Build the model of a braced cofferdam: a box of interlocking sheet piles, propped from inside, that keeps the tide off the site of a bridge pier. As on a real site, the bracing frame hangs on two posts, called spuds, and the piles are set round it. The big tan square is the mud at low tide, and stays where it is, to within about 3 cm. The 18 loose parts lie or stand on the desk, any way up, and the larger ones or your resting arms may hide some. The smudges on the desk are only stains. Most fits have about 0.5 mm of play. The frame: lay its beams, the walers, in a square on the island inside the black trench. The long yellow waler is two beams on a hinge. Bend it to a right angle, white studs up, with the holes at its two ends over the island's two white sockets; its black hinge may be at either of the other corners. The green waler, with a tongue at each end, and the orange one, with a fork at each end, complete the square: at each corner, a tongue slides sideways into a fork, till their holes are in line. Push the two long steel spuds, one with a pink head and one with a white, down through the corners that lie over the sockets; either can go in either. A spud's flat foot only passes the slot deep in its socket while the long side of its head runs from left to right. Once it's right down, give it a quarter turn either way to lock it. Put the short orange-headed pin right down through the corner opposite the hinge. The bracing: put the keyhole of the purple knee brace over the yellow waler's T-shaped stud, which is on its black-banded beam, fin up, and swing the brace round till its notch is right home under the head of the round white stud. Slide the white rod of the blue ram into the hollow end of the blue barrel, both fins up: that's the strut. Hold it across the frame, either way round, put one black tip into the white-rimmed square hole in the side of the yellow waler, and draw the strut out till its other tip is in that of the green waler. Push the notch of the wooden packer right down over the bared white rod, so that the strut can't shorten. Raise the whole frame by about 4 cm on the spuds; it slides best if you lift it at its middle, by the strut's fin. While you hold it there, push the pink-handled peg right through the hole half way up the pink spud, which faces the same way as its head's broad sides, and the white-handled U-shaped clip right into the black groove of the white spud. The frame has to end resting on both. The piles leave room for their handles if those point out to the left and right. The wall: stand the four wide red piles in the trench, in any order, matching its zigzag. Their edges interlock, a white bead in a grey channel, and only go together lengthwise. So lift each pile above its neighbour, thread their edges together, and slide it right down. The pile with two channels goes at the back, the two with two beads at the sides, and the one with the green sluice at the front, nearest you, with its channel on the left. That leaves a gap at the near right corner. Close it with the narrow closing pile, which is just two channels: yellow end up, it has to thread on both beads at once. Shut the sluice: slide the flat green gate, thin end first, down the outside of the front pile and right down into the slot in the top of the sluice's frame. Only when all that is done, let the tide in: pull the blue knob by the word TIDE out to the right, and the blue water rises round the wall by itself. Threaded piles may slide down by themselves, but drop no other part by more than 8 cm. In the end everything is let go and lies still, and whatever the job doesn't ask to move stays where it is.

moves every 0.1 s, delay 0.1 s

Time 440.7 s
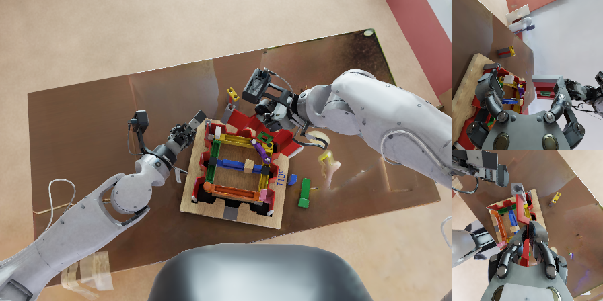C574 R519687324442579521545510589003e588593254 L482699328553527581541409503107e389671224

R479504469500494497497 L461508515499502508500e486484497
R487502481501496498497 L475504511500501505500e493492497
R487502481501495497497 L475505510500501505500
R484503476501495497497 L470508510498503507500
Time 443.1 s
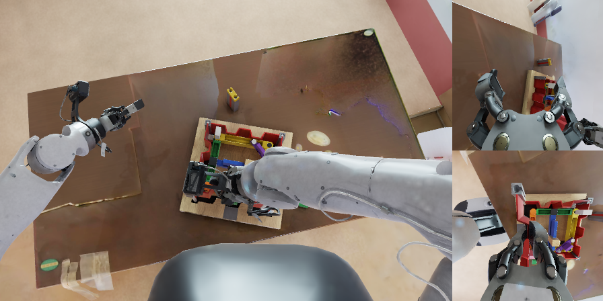C574 R494704284451587508519501598003e571589256 L437710341552550569569428500107e380655226

R501509501
R500507501
R500505500
R500503500
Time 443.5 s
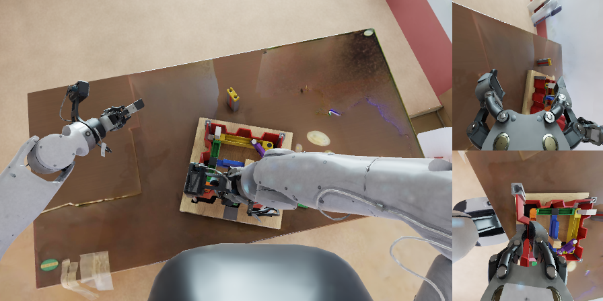C574 R494706284451587508519501598003e571590258 L437710341552550569569428500107e380655226

hold
hold
hold
hold
hold
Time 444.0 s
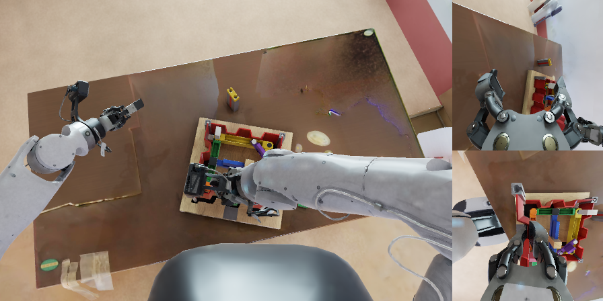C574 R494707284451587508519501598003e570591258 L437710342552550569569428500107e380655226

hold
R502501500499500499497
R503503499
R502503499
R501502498
hold
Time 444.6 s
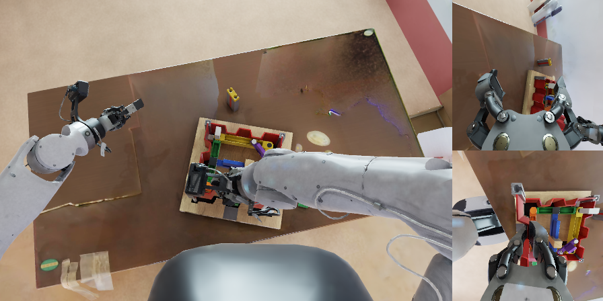C574 R495707284452587508519501598003e570591258 L437710342552550569569428500107e380655226

hold
R500503498499500499497
R500505498
R500506499
R501505500
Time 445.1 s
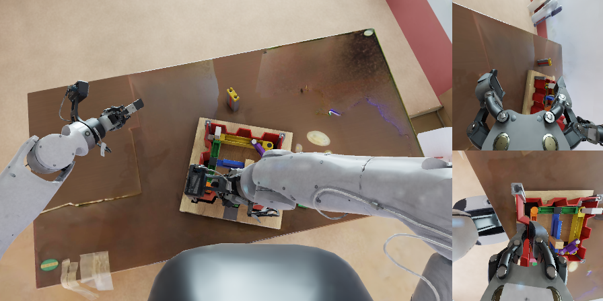C574 R495709284453588507519502598003e570591258 L437710342552550569569428500107e380655226

R501505500
R501505501
R500505500
R500505500
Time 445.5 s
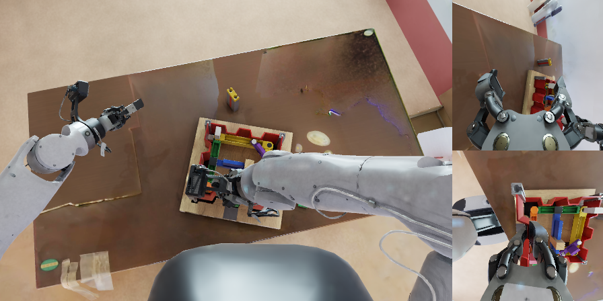C574 R495711284453588507519502598003e569593259 L437710342552550569569428500107e380655226

R500503500
hold
hold
hold
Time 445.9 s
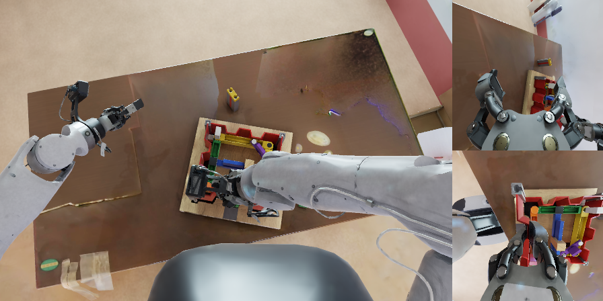C574 R495712284453588507519502598003e569594260 L437710342552550569569428500107e380655226

R501506500
R502511500
R502515499
R501517499
R501520500
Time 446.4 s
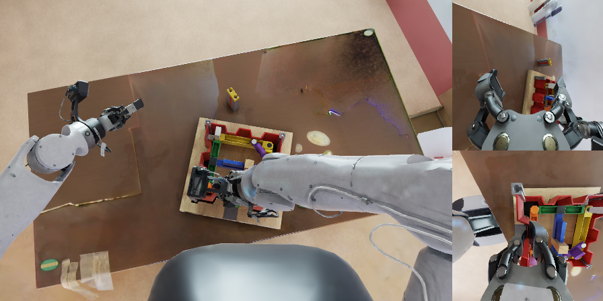C574 R495715284452588507519502598003e568596261 L437710342552550569569428500108e380655226

R500520500
R500515500
R500512500500499500497
R500511500
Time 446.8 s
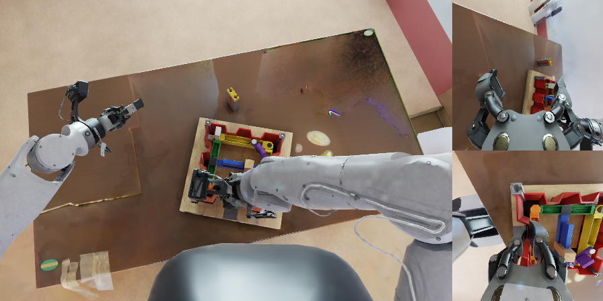C574 R495722284453588507518502598003e566601264 L437710342552550569569428500108e380655226

R500509499
R500507499
R500507500
R500508500
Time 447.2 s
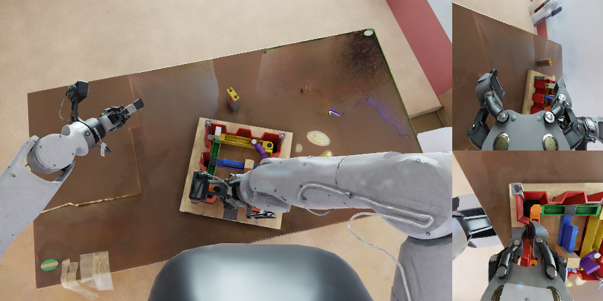C574 R495726284452588507518502598003e565603265 L437710342552550569569428500108e380655226

R500508500
R499507500
R499504500
hold
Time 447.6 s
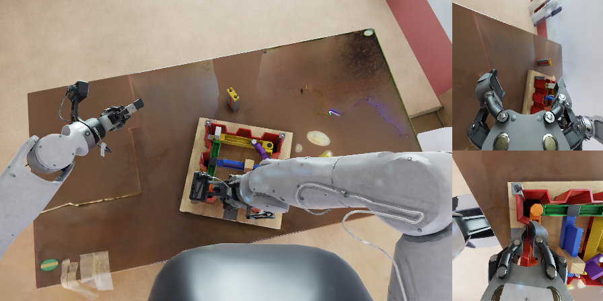C574 R495728284453588507518502598003e565606266 L437710342552550569569428500108e380655226

hold
hold
R500500500500500500514
R500500500500500500509
R500500500500500500506
